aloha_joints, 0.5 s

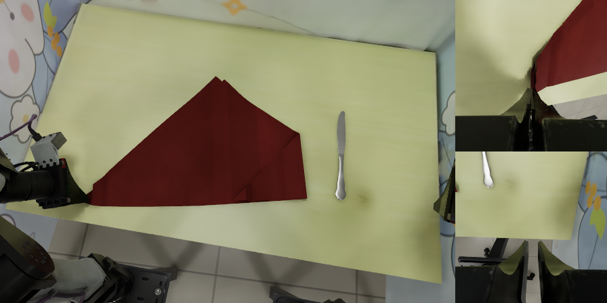R joints -33 82 86 -74 -13 -33, 246 -354 220, 40 2 -92, 5 -100 0, 11. L joints 54 93 49 -51 28 39, 168 352 28, 33 -33 -88, 21 -89 41, 1. Camera 88 -3 802, 30 6 -95, 18 -98 0
[0.947, 1.623, 0.855, -0.887, 0.483, 0.687, 0.01, -0.571, 1.436, 1.497, -1.291, -0.233, -0.578, 0.13]

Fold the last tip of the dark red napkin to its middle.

[0.830, 1.678, 0.962, -0.823, 0.364, 0.659, 0.00, -0.571, 1.436, 1.497, -1.291, -0.233, -0.578, 0.13]
